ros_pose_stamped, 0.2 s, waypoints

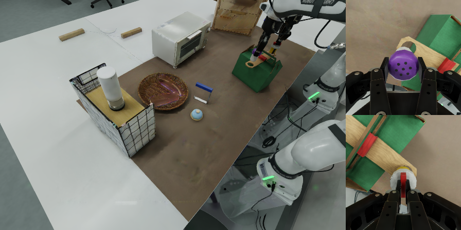R 378 -106 229, -4 0 -100, 48 -88 -2, 9. L 414 100 244, 1 -1 -100, 30 -95 1, 46. Camera 241 956 716, 35 -45 -82, -73 -68 6
right_pose: {position: {x: 0.3782, y: -0.1058, z: 0.2292}, orientation: {x: -0.969, y: -0.246, z: 0.018, w: 0.004}}
right_gripper: {position: 0.0088}
left_pose: {position: {x: 0.4143, y: 0.1004, z: 0.2443}, orientation: {x: 0.988, y: 0.152, z: 0.002, w: 0.005}}
left_gripper: {position: 0.0460}

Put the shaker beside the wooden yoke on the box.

right_pose: {position: {x: 0.3769, y: -0.1086, z: 0.2326}, orientation: {x: -0.968, y: -0.249, z: 0.022, w: -0.002}}
right_gripper: {position: 0.0000}
left_pose: {position: {x: 0.4157, y: 0.0863, z: 0.2403}, orientation: {x: 0.986, y: 0.164, z: 0.002, w: 0.000}}
left_gripper: {position: 0.0061}
